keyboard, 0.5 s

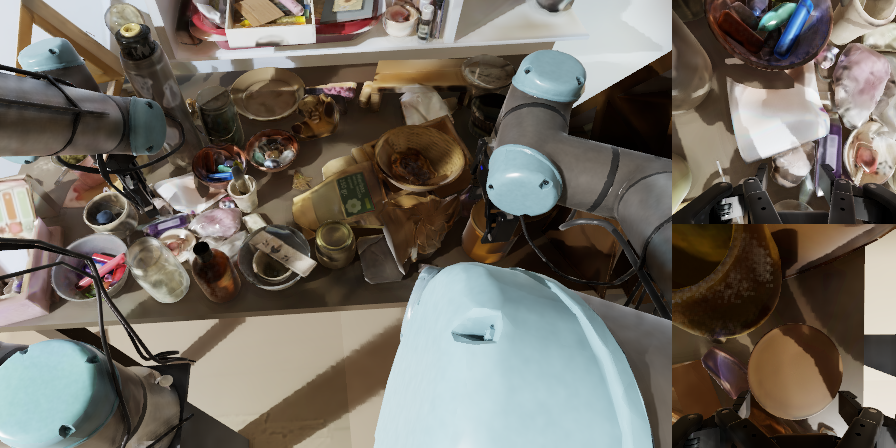R 246 642 413, 0 100 0, 7 0 -100, 88. L -377 692 488, 15 97 -17, 45 -22 -87, 56. Camera 724, -1 85 53, 100 1 0

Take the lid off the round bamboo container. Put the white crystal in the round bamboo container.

R> r1 x40 L> x40
